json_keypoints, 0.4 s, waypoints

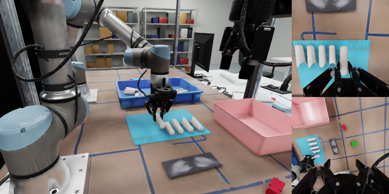R 496 -461 350, -7 1 -100, -21 -98 0, 87. L 420 -134 63, 0 1 -100, -100 -3 0, 28. Camera 213 -791 448, 20 90 -37, 98 -22 1
{"right": {"points": [504.1, -463.0, 469.7, 506.6, -408.8, 350.0, 484.5, -513.6, 350.0]}, "left": {"points": [419.7, -135.2, 183.3, 395.4, -135.2, 63.3, 443.7, -133.8, 63.2]}}

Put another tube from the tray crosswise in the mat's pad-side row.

{"right": {"points": [504.2, -462.8, 469.8, 506.7, -408.6, 350.1, 484.7, -513.5, 350.1]}, "left": {"points": [420.3, -135.2, 165.0, 410.0, -134.6, 45.0, 430.1, -134.0, 45.0]}}
